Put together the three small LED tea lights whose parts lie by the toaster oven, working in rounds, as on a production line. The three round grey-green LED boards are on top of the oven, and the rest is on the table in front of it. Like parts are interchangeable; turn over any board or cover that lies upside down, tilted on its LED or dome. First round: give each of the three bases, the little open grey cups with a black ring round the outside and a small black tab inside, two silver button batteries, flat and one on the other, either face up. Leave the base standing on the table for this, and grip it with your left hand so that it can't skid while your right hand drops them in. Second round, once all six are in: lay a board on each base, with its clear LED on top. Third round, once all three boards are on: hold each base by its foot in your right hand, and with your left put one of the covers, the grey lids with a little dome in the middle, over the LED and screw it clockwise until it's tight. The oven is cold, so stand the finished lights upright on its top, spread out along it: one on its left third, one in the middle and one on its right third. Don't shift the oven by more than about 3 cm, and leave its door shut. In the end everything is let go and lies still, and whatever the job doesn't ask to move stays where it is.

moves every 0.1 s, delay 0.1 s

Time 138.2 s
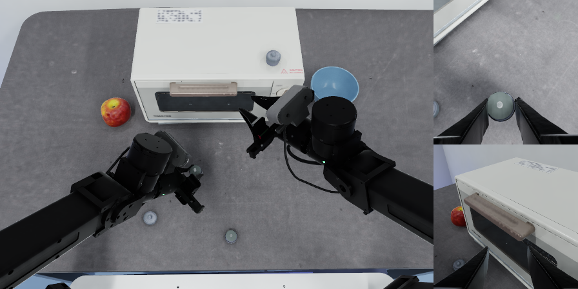C564 R511642339429526566569502573037 L487664319549573548570502428026

R462512456508492510500 L472475477497491502500
R462514457508492510500 L481482484498494502500
R464516459508492509500 L490492492499497501500
R467515461508493510500 L496496498
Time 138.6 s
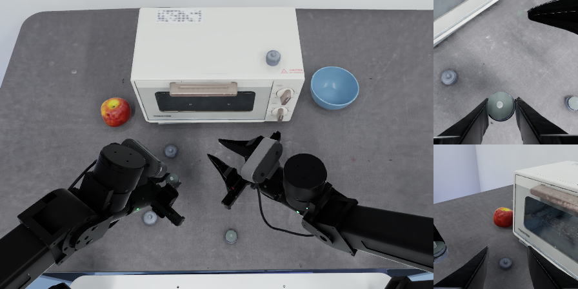C564 R496651320419515557557501582037 L479656312543575550575501434026

R471515466507494509500 L499498500
R475514471506495509500 L499498500
R483508480505497507500 L499498501
R489504486504498505500 L499498501
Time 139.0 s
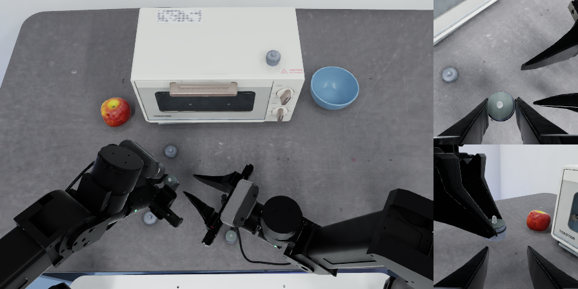C564 R487658309413506550550501587037 L479656311543575550575501434026

R496499495503500503500 L499498501
hold
R501498501
hold
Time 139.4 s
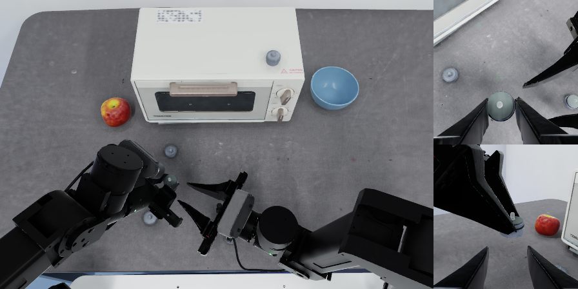C564 R485659306412501548548500588037 L479656311543575551575501434026

hold
hold
hold
hold
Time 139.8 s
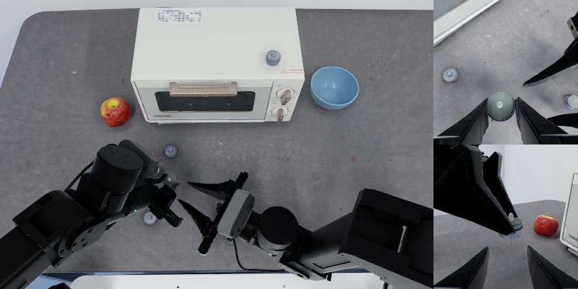C564 R485658306413501549549500587037 L479656311543575551575501434026

R493498504
R486496508
R484498510
R485502509
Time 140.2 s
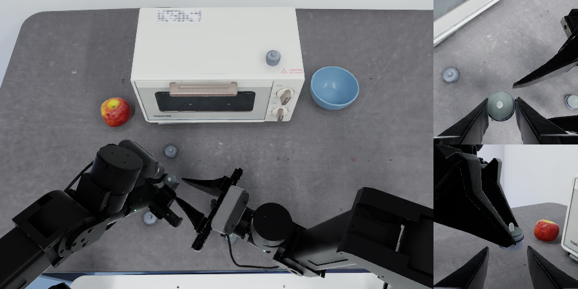C564 R481657308413500549549500587037 L479656311543575551575501434026

R492503505
R497503502
R500502501499501500463
R500502501499501500463
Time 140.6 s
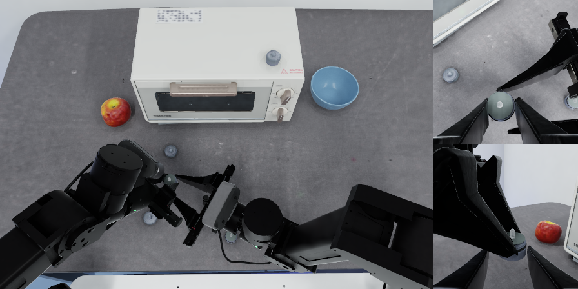C564 R479657310413501550550500587025 L479656311543575551575501434026

R500501501499500500475
R499500500500500500475
R499500500500500500475
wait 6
L501500500500500500514
L501500500500500500514
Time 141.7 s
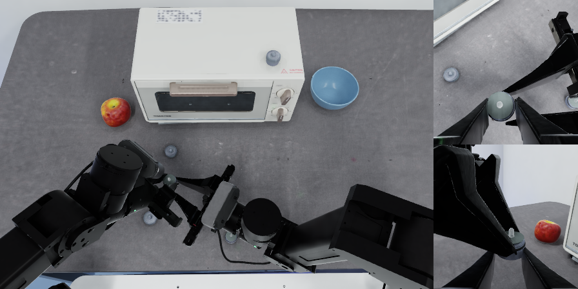C564 R479657310413501550550500587025 L479656312543575551575501434030

L500500500500500500509
hold
hold
hold
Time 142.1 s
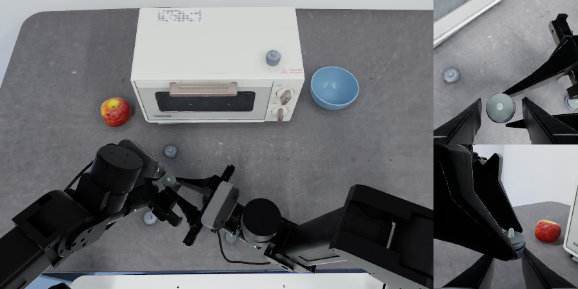C564 R479657310413501550550500587025 L479656312543574551575501434039

hold
L494495493
L488490487
L483496484499502501500
L481505484499505501500
L482521486499510501494
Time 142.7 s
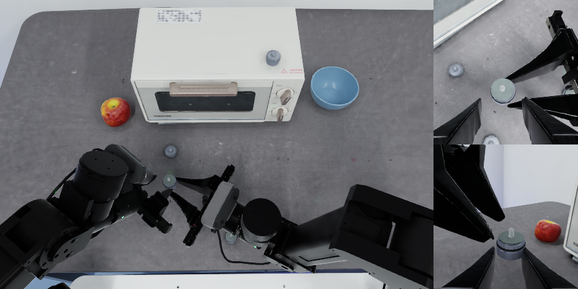C564 R479657310413501550550500587025 L474653308544574552575502434039

L484531489499513501494
L483542490500517500491
L481548490501520499494
L482547490502522499491
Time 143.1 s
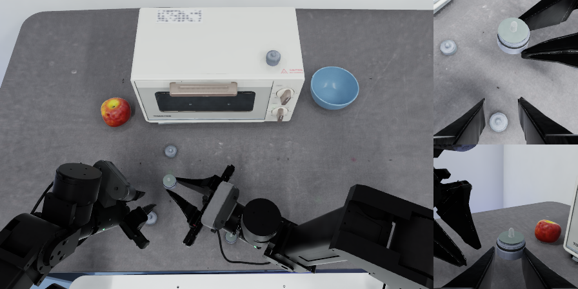C564 R479657310413501550550500587025 L464670304550576541564500423028

L484542491503523498493
L490529493503518498495
L495519494503514498500
L500507497503509498500
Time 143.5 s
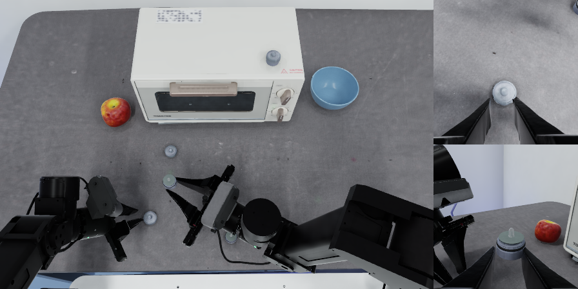C564 R479657310413501550550500587025 L459682301557576532549500413021

L502502497501505499500
L503499497
L503499497
L503500496
